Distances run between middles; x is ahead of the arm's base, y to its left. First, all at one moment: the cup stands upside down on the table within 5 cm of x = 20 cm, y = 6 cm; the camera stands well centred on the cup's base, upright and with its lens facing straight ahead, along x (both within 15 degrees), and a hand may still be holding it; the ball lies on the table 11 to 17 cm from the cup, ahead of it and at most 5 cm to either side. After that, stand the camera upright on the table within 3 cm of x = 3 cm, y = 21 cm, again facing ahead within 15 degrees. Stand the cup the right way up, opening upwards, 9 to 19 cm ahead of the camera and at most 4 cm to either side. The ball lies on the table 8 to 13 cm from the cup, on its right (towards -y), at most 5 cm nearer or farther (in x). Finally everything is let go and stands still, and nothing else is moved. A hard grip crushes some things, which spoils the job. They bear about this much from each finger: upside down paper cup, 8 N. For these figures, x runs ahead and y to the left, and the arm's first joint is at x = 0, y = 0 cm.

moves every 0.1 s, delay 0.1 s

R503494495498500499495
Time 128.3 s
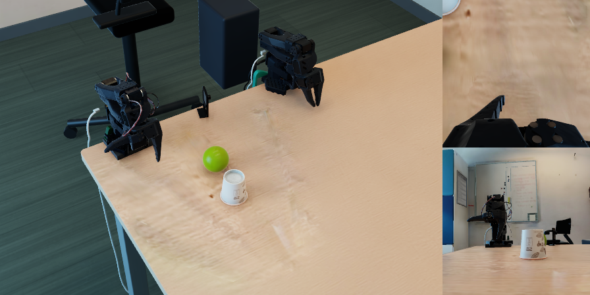C543 R459740495524591466583499555116

R508488489496500497495
R512483485494500496490
R514480483494499495492
R516484489495495496491
R517488495496492497495
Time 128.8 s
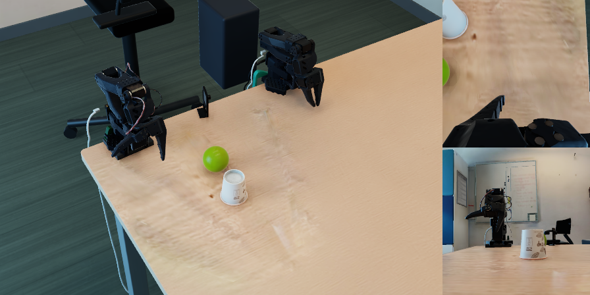C543 R463734490528588461583499556104

R523492503497485497494
R529494509497479498500
R540495519497471497492
R549496526497465497494
R549497527497468497492
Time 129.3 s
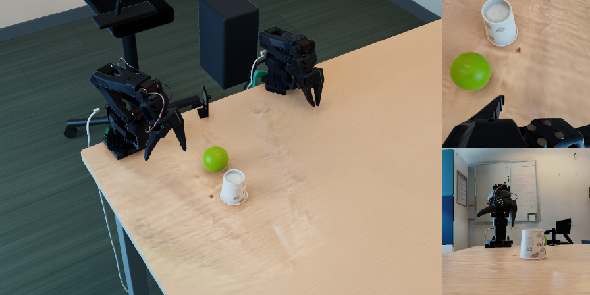C543 R478731495543586472556499583094

R547498527498473497494
R537499522498481498494
R527500516499487498500
R516504509499492498500
R508509506499495499500
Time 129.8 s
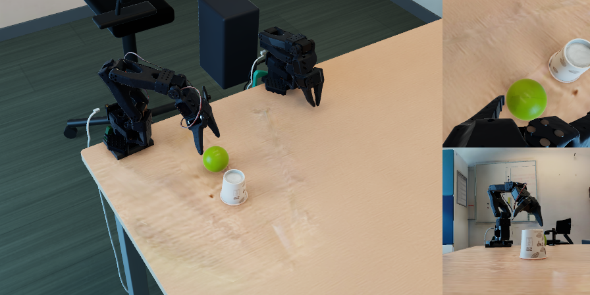C543 R497731505553584488523499597085

R504506503
R502501501
R502499501
R501499501
R502499501
R502499501
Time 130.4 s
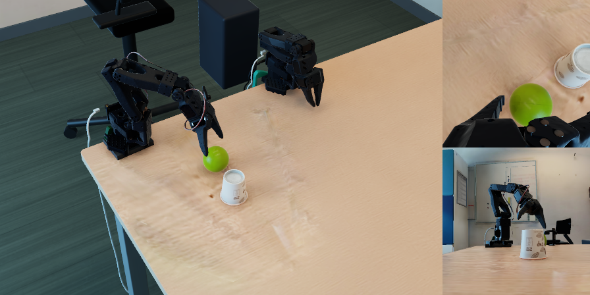C543 R498733506554584489520500598085

hold
hold
hold
hold
hold
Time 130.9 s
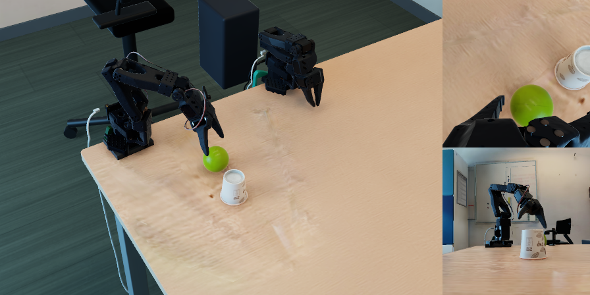C543 R498733506554583489520500598085

R500506500
R500512500
R498520500
R499525500
R498523501501500502494
R498519501501500501494
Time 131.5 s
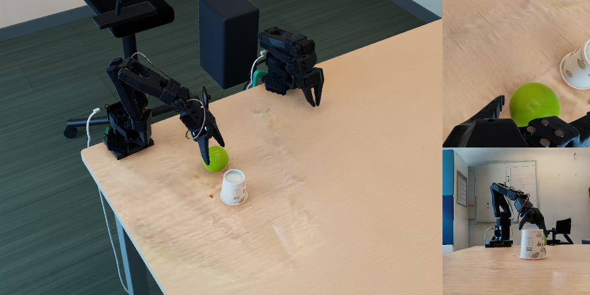C543 R499741506556582489520500598084

R499513500501501501493
R498510500
R498505497500502500484
R497502494500504500485
R498501495501504501484
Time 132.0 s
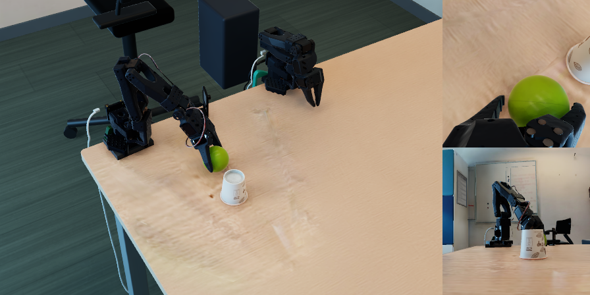C543 R498746506555582489520500598068

R499500498501502501484
R499501499500501501484
R499501499500501501486
R499501499501501501487
R499500499500501501492
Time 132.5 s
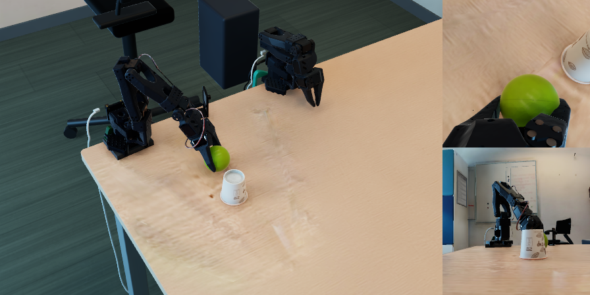C543 R498745505556582487522500598057

R499501500500500501492
R500500499500501500492
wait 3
R501492500
R501483499
R502468493499503499490
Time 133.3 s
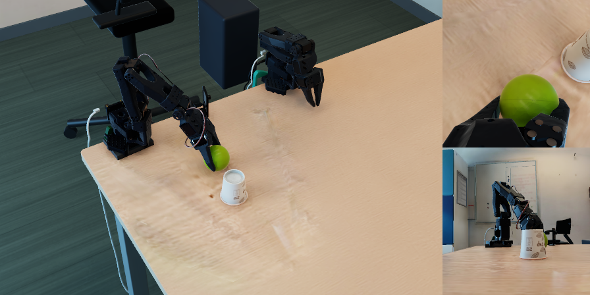C543 R498745505553584488522500598056

R506454486499506496490
R508453470498513495490
R508458458499517497490
R508473448499520498490
R509486442499520498490
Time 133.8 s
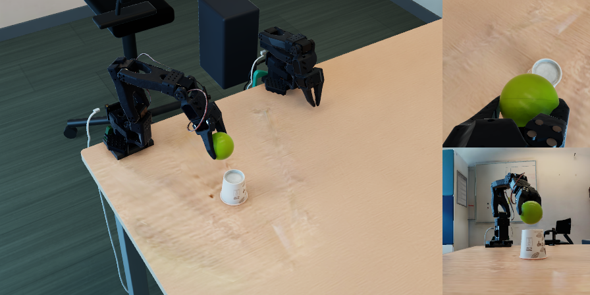C543 R501725491552582476541500591056

R508498441500519500490
R508503442499517499490
R508517447499514499490
R508527450498512498490
R505535463500508499490
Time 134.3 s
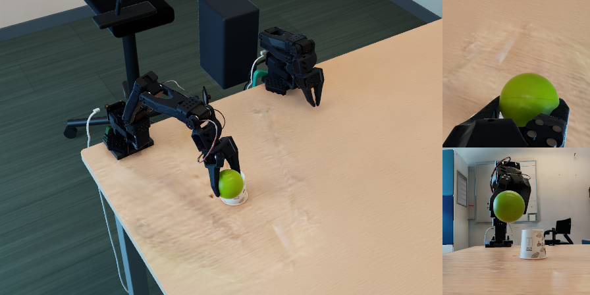C543 R506728462543582462566501575056

R503534473499506499490
R502528486500503500490
R501520492500502500490
R501512496
R501508496499502499490
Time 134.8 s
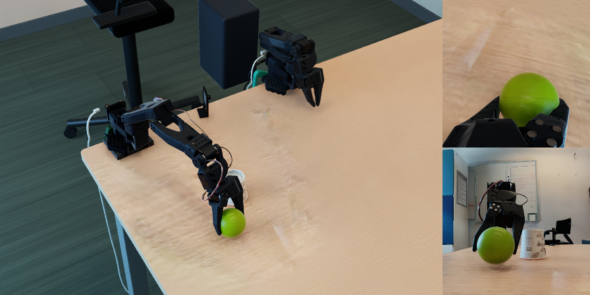C543 R507744453540583460570501571055

R500504498500501499525
R499502499501501500525
R499499499500501500518
hold
R500498498
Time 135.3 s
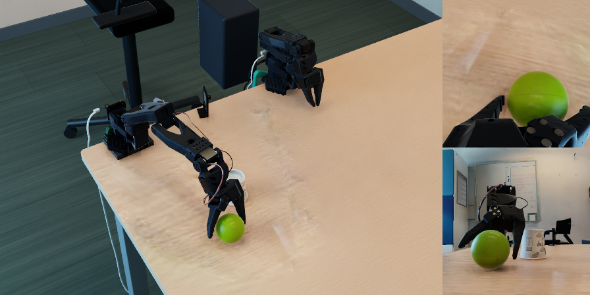C543 R508746452540582459571500571079

R500499498
R499499499
hold
hold
hold
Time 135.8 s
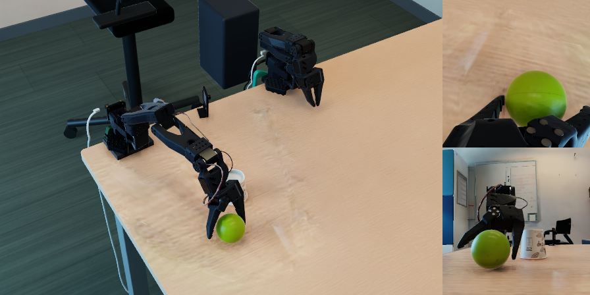C543 R508746452540582459571500570079

hold
R502490505500499500500
R504481511501497500500
R504471509498497499500
R502466505496498497500
R503472506495498495500
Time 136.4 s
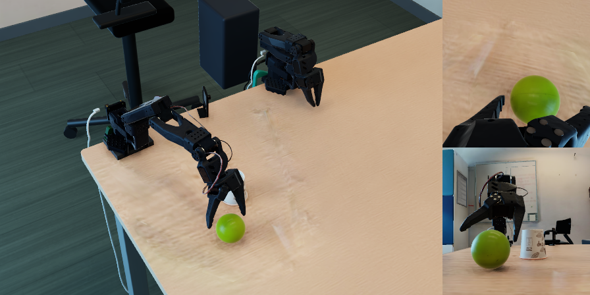C543 R508737453542580458571500571079

R504481507494497494500
R506489512492496492500
R506491516491495491500
R506495523490493490500
R507495526488492487500
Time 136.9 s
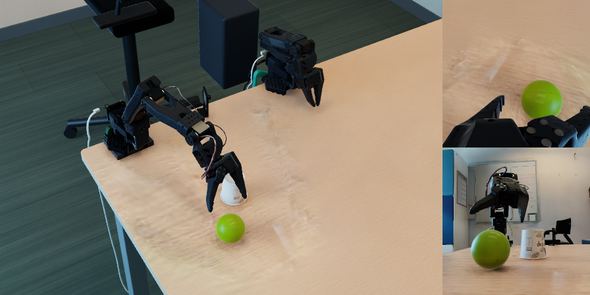C543 R509730459554569452567500574079

R507496530488491485500
R507495532487490483500
R507496532488489484500
R507497531489489484500
R505501526492491488500
